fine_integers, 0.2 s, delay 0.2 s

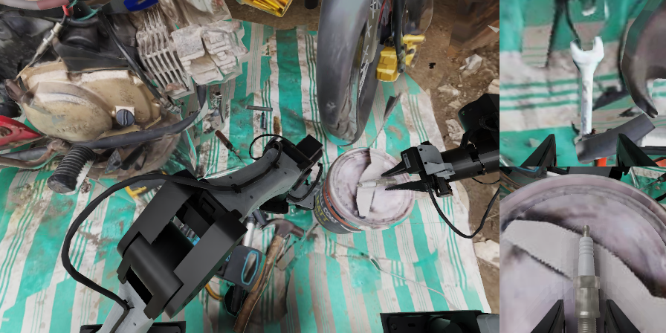R 295 -230 231, -2 69 -72, 99 10 7, 27. L 304 9 77, 1 5 -100, -99 14 0, 41. Camera 133 76 715, 39 -2 -92, -3 -100 1
29493,-23042,23121,-16671,-18892,-7448,2728,30370,868,7671,-20381,23360,578,4120

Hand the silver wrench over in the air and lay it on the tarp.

29795,-24410,25674,-16713,-18690,-7441,2706,30201,1908,6559,-20203,23166,1178,4204
